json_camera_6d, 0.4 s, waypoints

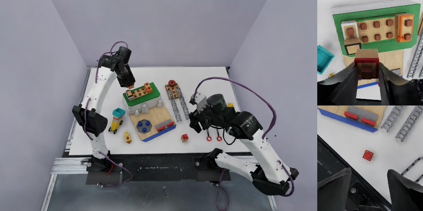R 173 71 740, -50 -7 86, 71 -60 37, 52. L -164 -122 888, 1 7 100, 91 -41 2, 31. Camera 950, 1 -51 -86
{"right": {"position": [0.173, 0.071, 0.740], "rotation": [-0.495, -0.797, -0.346, 0.711, -0.600, 0.366], "gripper": 0.052}, "left": {"position": [-0.164, -0.122, 0.888], "rotation": [-0.408, -0.910, 0.068, 0.913, -0.408, 0.016], "gripper": 0.031}}

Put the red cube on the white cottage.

{"right": {"position": [0.173, 0.071, 0.740], "rotation": [-0.495, -0.797, -0.347, 0.711, -0.601, 0.366], "gripper": 0.052}, "left": {"position": [-0.183, -0.130, 0.903], "rotation": [-0.423, -0.906, 0.033, 0.900, -0.416, 0.128], "gripper": 0.018}}
